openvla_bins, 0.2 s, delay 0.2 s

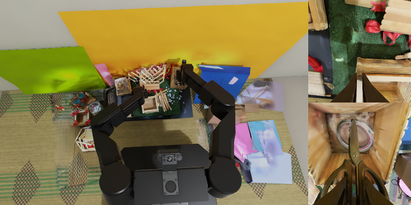R 193 -149 1208, 0 30 95, 100 3 -1, 26. L -94 -37 1244, 1 17 99, 98 -18 2, 8. Camera 1240, 0 -35 -94

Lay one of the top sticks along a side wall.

129 128 128 128 128 128 38 128 128 128 128 128 128 17
